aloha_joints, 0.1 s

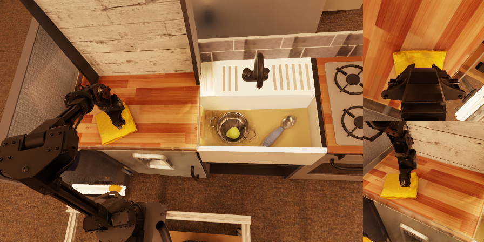R joints 13 14 33 0 44 75, 273 63 38, 1 -1 -100, -87 -49 0, 31. Camera 8 -249 700, 36 18 -92, 8 -98 -16
[0.234, 0.237, 0.584, -0.006, 0.770, 1.300, 0.64]

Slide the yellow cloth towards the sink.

[0.244, 0.239, 0.584, -0.006, 0.768, 1.308, 0.66]
